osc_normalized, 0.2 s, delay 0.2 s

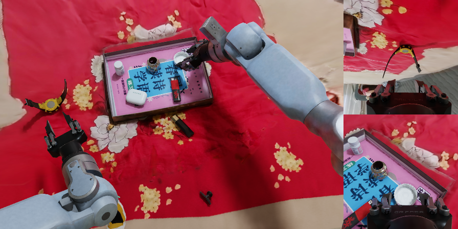R 769 -38 28, 39 44 -81, 75 -67 -1, 59. L 560 320 158, 82 37 -43, -41 91 0, 41. Camera 184 75 1030, 37 -5 -93, -13 -99 0

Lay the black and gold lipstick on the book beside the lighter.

[-0.015, -0.013, 0.105, 0.007, 0.000, -0.002, -0.15, 0.000, 0.000, 0.000, 0.000, 0.000, 0.000, 0.19]
